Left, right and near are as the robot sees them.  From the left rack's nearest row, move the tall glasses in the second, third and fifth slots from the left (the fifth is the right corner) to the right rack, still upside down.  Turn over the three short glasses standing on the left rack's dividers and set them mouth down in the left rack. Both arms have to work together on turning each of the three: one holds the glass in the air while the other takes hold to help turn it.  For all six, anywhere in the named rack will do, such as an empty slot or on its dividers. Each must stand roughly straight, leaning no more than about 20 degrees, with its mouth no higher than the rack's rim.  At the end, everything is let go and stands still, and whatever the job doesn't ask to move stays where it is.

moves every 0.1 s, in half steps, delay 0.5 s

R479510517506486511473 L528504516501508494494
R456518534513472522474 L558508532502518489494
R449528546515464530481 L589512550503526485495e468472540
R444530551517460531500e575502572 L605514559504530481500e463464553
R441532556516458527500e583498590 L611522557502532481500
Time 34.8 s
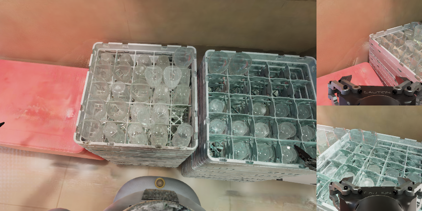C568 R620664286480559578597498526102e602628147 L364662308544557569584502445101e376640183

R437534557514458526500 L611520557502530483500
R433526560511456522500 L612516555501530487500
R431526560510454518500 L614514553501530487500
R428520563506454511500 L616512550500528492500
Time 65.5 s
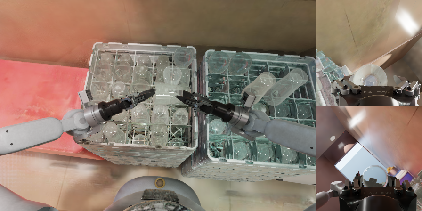C568 R517654322406479528504573568058e628604254 L495651325592477530496415447094e369613262

R503492467526472439490e499442457 L522520561537528557500
R503494467525472437490e493444467 L523518558537530555500
R501488467526474441490 L523516558537530555500
R498492464526472439490 L524518560537528555500
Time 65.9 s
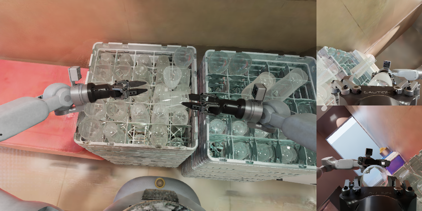C568 R519657316402511514517560578058e629594246 L494656332599508507511431428094e371606265

R500496461525470437490 L524516560537528555500
R500496461527470437490 L521518559537530557500
R502498463526470439490 L521518559537530557500
R501522465521474446490 L517516551531524546500
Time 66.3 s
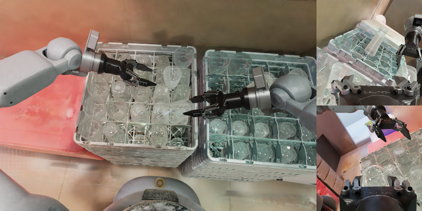C568 R521659309415553501523536590058e627580240 L500660342587549492514459410094e385593280

R500546473519480455490e411412522 L514512544525520538500
R502576479509488476490e432450537 L500508529513508522500e561462505
R502594489501496494490 L499502515505500505500e528474496
R504598491 L487504513
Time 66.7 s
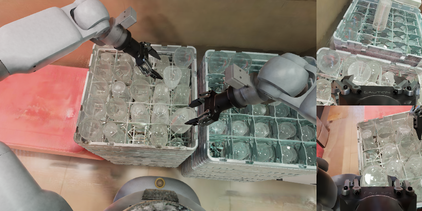C568 R523659301449586498514510599058e616563241 L506663353557582492502490401094e405578291

R502590491 L492504508
R501550494e485508534 L495502507
R501516494e488496511 L495500507
L495500507
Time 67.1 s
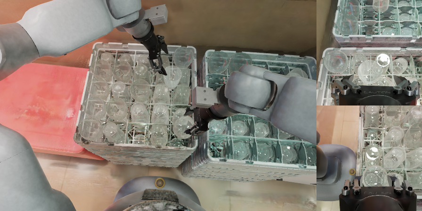C568 R523673299467594503506499600058e604552247 L509664357543590497493500400094e420570295

L495502507
L495502507
L495502507
L495502507
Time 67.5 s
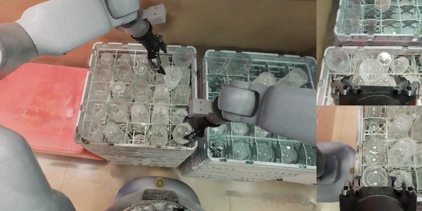C568 R523685298467594501506500600058e603555255 L508665357543590497493500400094e420569295

L495500507
L497500505
hold
hold
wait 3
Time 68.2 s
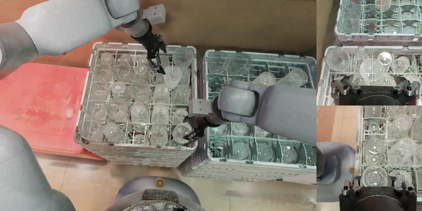C568 R523684298467594502506500600058e603555256 L508665358543590498494500400094e420569295

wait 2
R500512500
R502524500
R503532495
R503534495
R502538498e488510527
R502542498e486514532
R503560497
R502576498
R503572493
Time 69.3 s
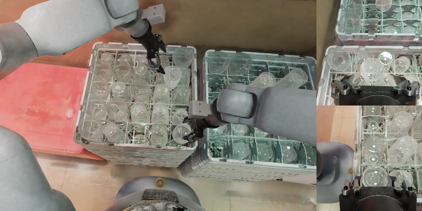C568 R523689298467594502506500600058e602557259 L508665358543590498494500400094e420569294

R501562496
R502546498
R502536498e505532521
R502520500e506522511
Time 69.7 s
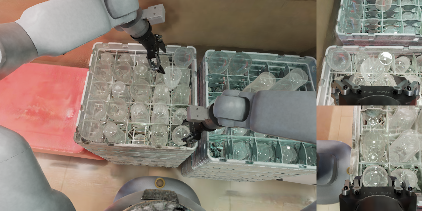C568 R523701298467594503506499600058e600562266 L508665358543590498494500400094e420569294

R500506500
hold
hold
R500500500500500500514
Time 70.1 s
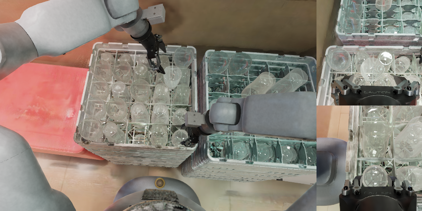C568 R524711298467594502506500600058e599568272 L508665358543590498494500400094e420569294

R500500500500500500508
R500500500500498500506
hold
R500472500
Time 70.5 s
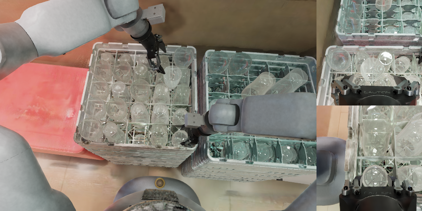C568 R524712297467594502506500600058e600570273 L508665358543590498494500400094e420569294

R500444500
R498408502
R500386500
R476376503502502502500
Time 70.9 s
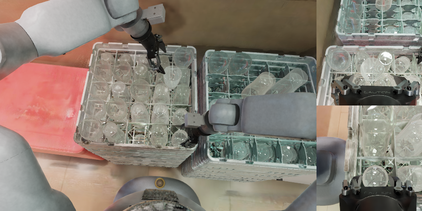C568 R524712298467594502506500600065e600568271 L508665358543590498494500400094e420569294

R456378504503502505500
R413422503505502511510e481476490
R378466504503504516510
R365494493501502516507
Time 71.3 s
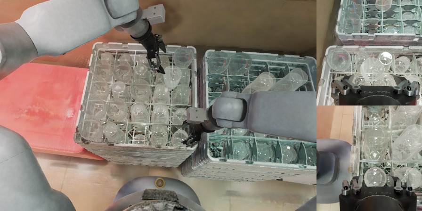C568 R524695298467594501506501600065e601561264 L508665358543590498494500400094e420569294

R364500497502504518500
R362502496500504518500
R362500498500502518500
R385500497501502514500
